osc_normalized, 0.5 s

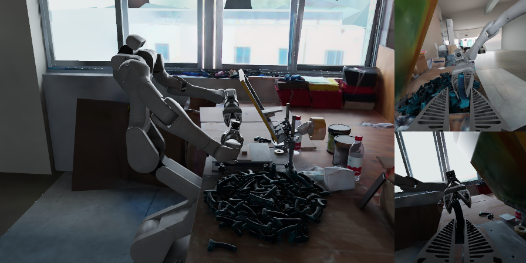R 195 19 162, 1 99 -12, 99 -2 -15, 17. L 197 73 190, 7 -98 -16, -99 -5 -11, 45. Base. Camera 200 -1748 809, -10 93 -34, 99 10 0

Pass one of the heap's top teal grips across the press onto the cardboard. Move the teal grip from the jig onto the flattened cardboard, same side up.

[0.000, 0.000, 0.000, 0.000, 0.000, 0.000, 0.97, -0.004, -0.168, 0.028, -0.037, -0.041, -0.064, 0.26, 0.000, 0.000, 0.000]
